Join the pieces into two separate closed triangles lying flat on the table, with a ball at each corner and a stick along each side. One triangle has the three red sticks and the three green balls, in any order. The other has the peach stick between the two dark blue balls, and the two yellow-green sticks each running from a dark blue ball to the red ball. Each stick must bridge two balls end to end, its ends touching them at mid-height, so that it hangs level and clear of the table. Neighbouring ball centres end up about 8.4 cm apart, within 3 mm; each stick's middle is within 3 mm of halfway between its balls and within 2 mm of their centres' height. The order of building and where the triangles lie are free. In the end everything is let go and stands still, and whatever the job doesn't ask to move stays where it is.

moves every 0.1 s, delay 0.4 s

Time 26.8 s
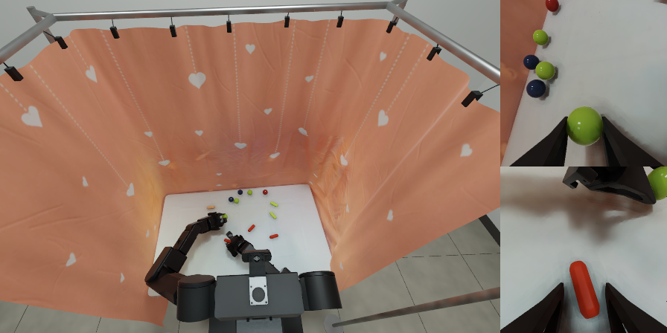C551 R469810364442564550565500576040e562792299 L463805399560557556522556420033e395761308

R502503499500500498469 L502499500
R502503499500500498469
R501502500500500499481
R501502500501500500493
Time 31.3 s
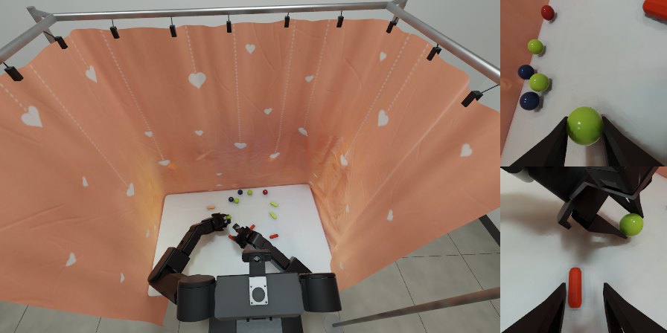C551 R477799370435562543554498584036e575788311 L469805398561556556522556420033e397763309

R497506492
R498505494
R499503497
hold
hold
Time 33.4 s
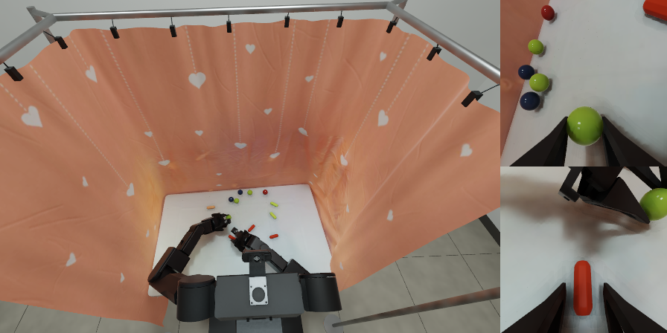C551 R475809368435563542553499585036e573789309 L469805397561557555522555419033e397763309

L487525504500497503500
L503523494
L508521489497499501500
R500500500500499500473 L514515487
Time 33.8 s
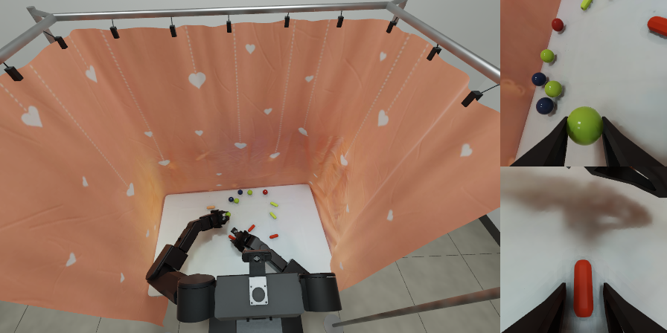C551 R475809368435564542553499585036e573789309 L467798400563554555521557420033e395761310

R500500500500499500473 L515510488
R503486500499499501484 L513507489
R505471500497499502493 L513505489
R505469502499499503493 L512505490
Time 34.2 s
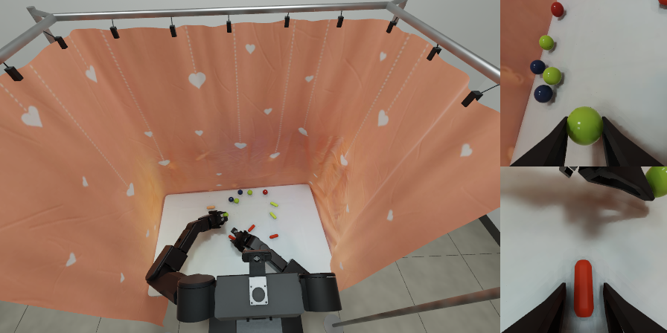C551 R474809368435563541553499585031e573789309 L465803401561555557522557421033e395761310

R512466516499499506493 L509505491
R521469526494498506490 L506505492
R531470537495500504490 L505505493
R532480540496500504490 L505506493
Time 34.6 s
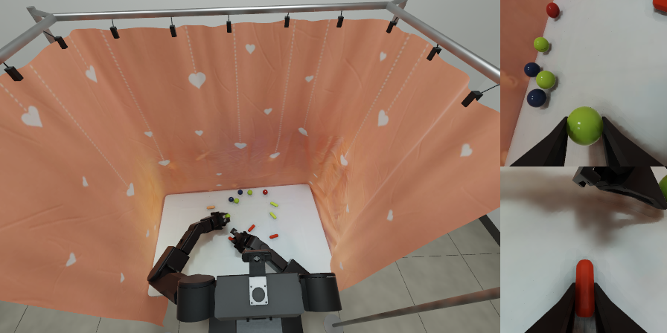C551 R474807365434566536551503586017e574788310 L468804400560556557522557421033e396763309

R530493538494499504490 L504504495
R533504540492499502490 L503502497
R527504533495501500490
R516511527497502499490
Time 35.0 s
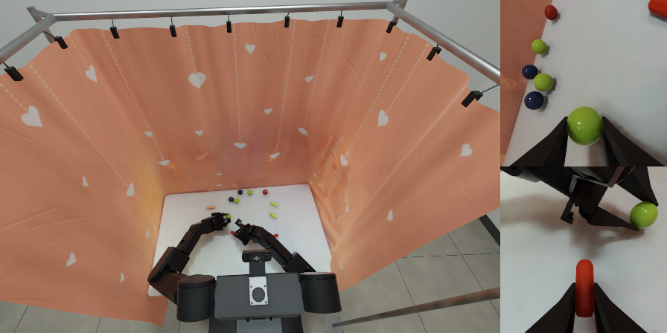C551 R479797371427563526545517587017e577785316 L469804398561556557522557421033e397763309

R505515518497500501490
R505517518497500501490
R498509516
R493503513
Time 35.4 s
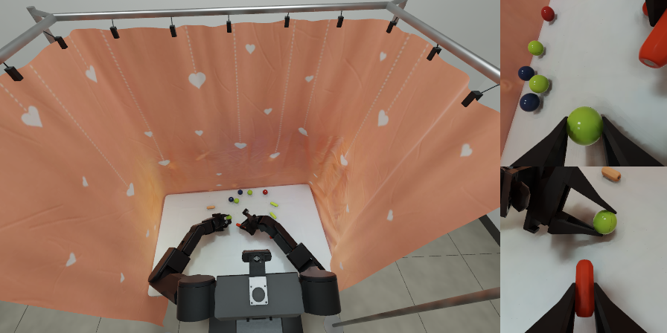C551 R486797381424563517542527587017e582781323 L470805398561556556522556420033e397764309

R489499509
R491497508
R494496509
R494496509
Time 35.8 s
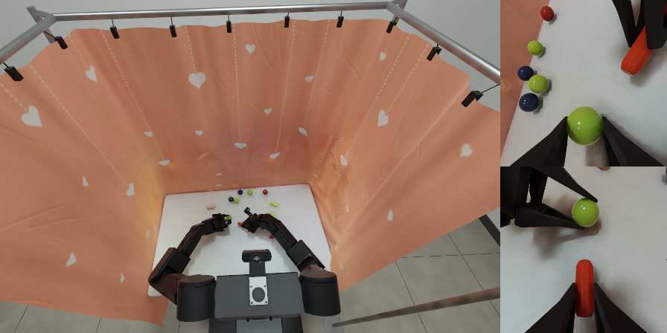C551 R487804386424563515542530586017e581780326 L470805397561556556522556420033e397764309

R492495508
R492495507
R495494507
R498495506
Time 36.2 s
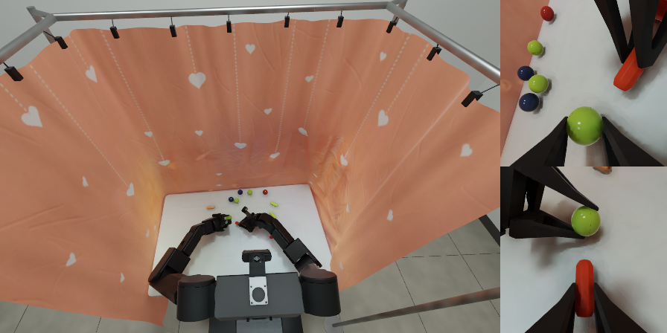C551 R484805388423562515542531585017e578779328 L470805397561556556522556420033e397764309

R500495505
R500496504
R500495504
R500495504
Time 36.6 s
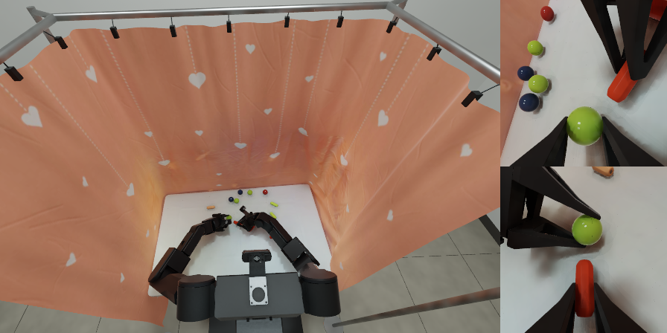C551 R481805389423562515541531586017e576779329 L470805397561556556522556420033e397764309

R500496504
R500497502
hold
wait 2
R500499501
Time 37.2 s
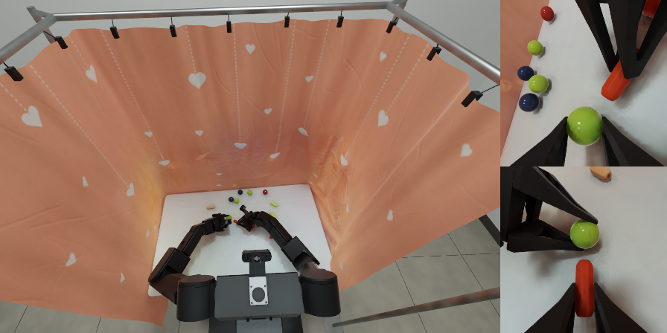C551 R481804390423562515541530586017e576779330 L470805397561556556522556420033e397764309

R499498501
R498498502
R497497503
R496498503
R495500503
R497501501
R498502500
hold
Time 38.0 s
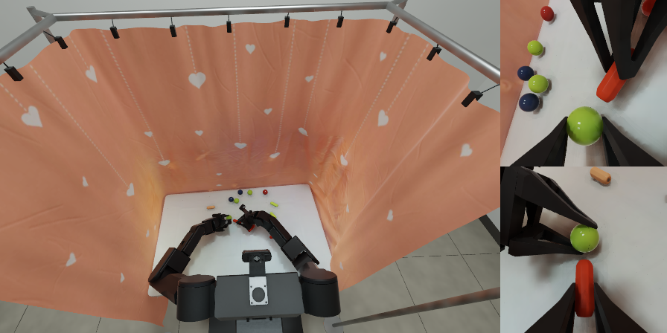C551 R480803391423562516541530586017e575778331 L470805397561556556522556420033e397764309

hold
hold
hold
hold
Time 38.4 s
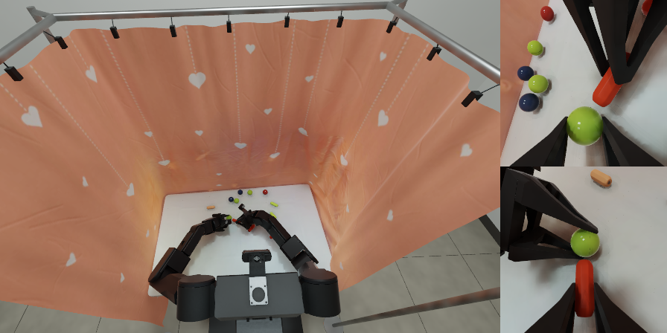C551 R479803391423562515541530586017e574778331 L470805397561556556522556420033e397764309

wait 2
R500500501
R501499501
R499499502
R497499503
R495500503
R494500503
R495499501
R497499500
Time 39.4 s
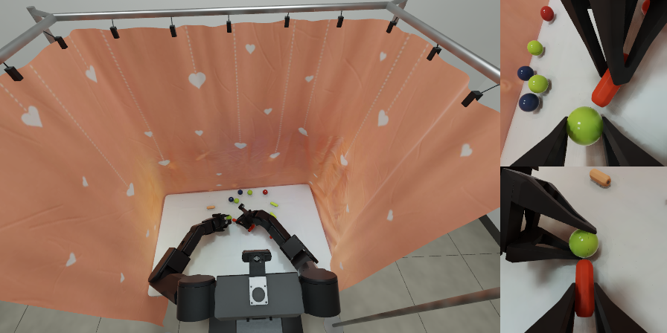C551 R479803391423562515541530586017e574778332 L470805397561556556522556420033e397764309

hold
hold
hold
hold
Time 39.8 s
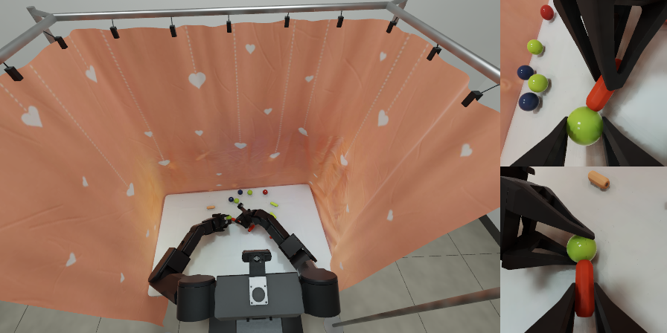C551 R478803393423562516542530586017e573777333 L470805397560556556522556420033e397764309

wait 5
R498500498
R498500496
R498500497
R498499498
R498499498
R498499498
R498499498
R498499498
R498499498
R498499498
R499500498
R499499498
R499500498
hold
hold
hold
hold
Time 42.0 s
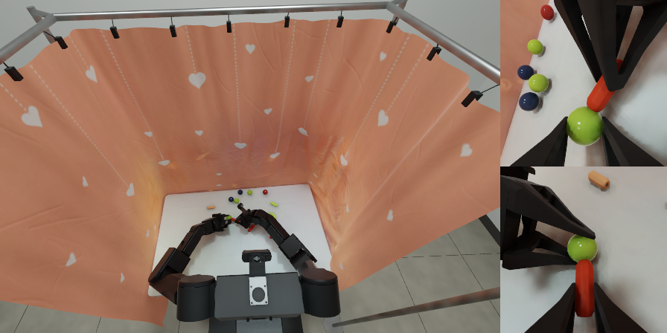C551 R478803392423562516542530586017e573777333 L469805398560556557522556420033e397764308

R500499501500500500515
R500499501500500500515
R500499501500501500513
R505502503
R507503503
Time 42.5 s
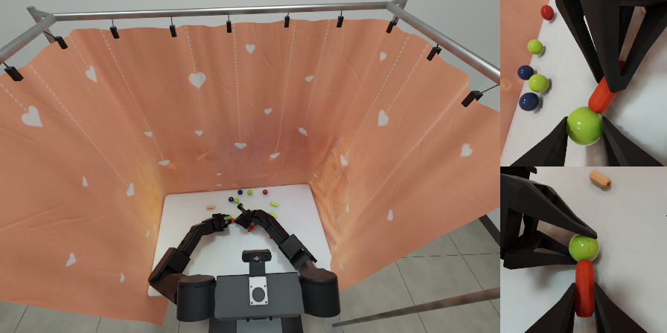C551 R478803392423562516542530586018e572778333 L470805398561556556522556420033e397764308

R507503503
R505502503
R514492502
R522481502501501499500
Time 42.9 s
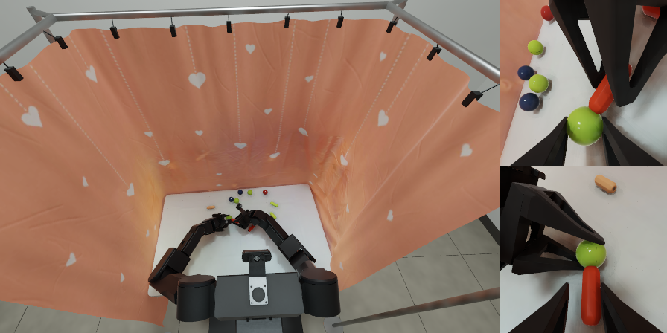C551 R476802391422561515541530586030e572778332 L470805398561556556522556420033e397764308

R522477518506503500523
R515480533510504500523
R509486535509503498513
R508488542509504498500 L500500500499501500500
R507494544509505498500 L500500501499503501500
R506499542507505498500 L499500502499503501500
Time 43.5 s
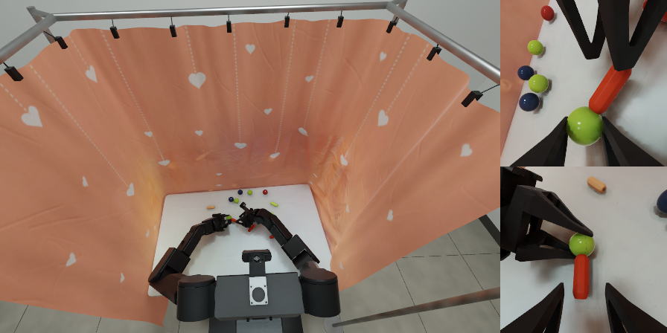C551 R482798393424562519543526587046e576777332 L470805398561556556522556420033e397764309

R502500540507504498500 L497499504499505502500
R498499537507503498500 L495500505498506502500
R498500532505502498500 L492502506498505503500
R499501519503501498500 L491502506499502503500
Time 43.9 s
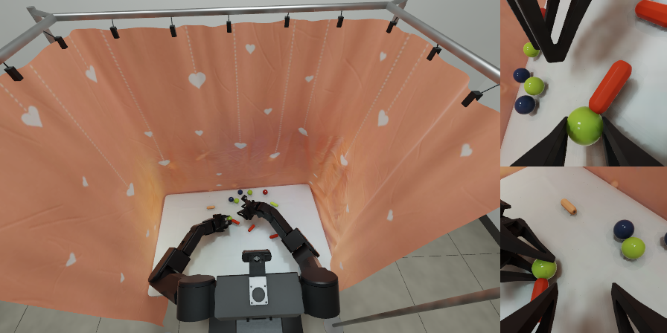C551 R484795408426560531547513587052e575772339 L471805396562557554519555419033e397763309

R497506514502501498500 L492503504498504503500
R493508512503501499500 L492504503497508504500
R492508513502501499500 L489503508498507505500
R493504510 L487501509499504504500
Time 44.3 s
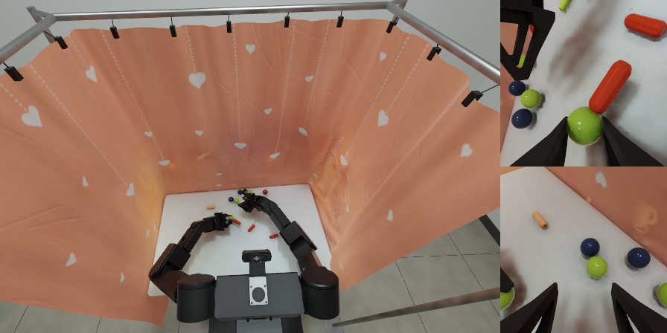C551 R484794420428557540551504586052e573768345 L473804396567557547512554417033e397761313

R495503508 L487504505498505504500
R495504507 L487506503497507505500
R494505506 L486503507497507506500
R493503505 L486501508498505505500
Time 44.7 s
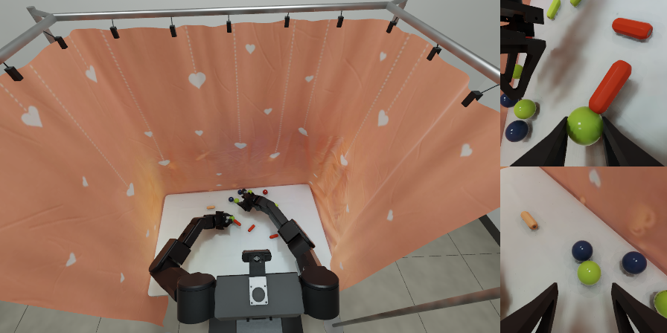C551 R483797424429555543552501585052e570766347 L474804396571560537502552414033e397758318

R495500505 L487502507497509506500
R497498504 L488505504496514507500
R497497504 L490503508497515508500
R497497503 L490502508497515508500
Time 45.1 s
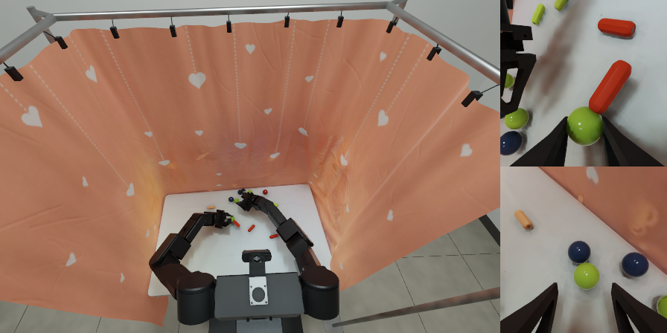C551 R482799425429556543553501585052e569765348 L474805395573563526489549413033e398754324

R497497503 L494504505496515507500
R498497502 L497504505497514507500
R499499501 L497503506498511507500
L496502506499509506500
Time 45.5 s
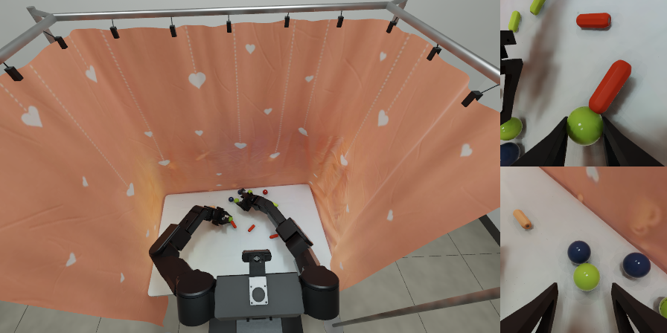C551 R481800426429556543553501585052e568765348 L471806395571570508467543416033e399745333

L496502506500507504500
L495501505499504504500
L495501505500501503500
L496499506
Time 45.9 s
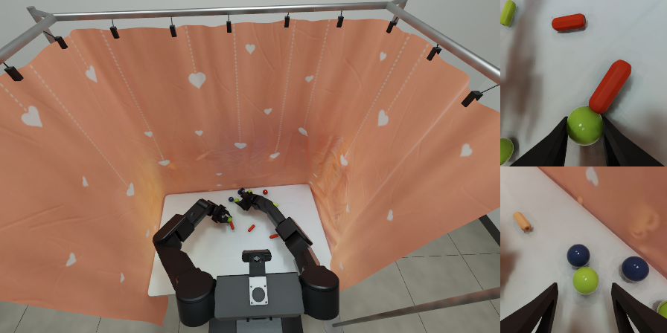C551 R481799426429556543552500585052e567764349 L471807395565575490447536423033e403738343

L497499505
L496499505
L496499505
L497499504
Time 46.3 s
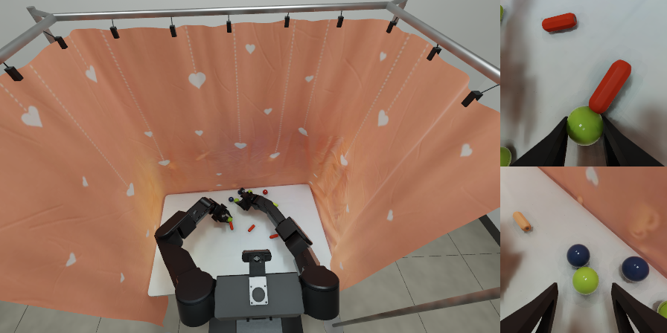C551 R481799426429556543552500585052e567764349 L471808395563577485441534427033e406735346

L499499503
hold
hold
hold
hold
